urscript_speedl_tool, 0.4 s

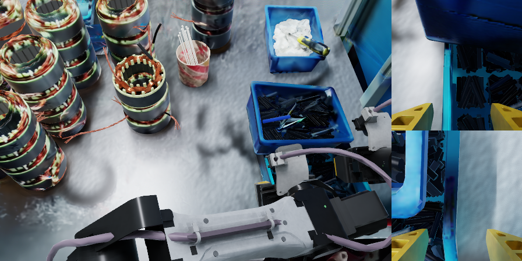R 321 621 284, -14 90 41, 99 9 15, 49. L 163 615 239, -2 70 71, 98 -11 14, 48. Camera 715, 0 86 50, 100 0 0

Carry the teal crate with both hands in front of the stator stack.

speedl(in_tool([-0.003, 0.004, 0.032, 0.02, 0.00, 0.02]), a=5) # right
rq_move(122) # right
speedl(in_tool([-0.002, -0.001, 0.026, 0.01, -0.01, -0.01]), a=5) # left
rq_move(123) # left
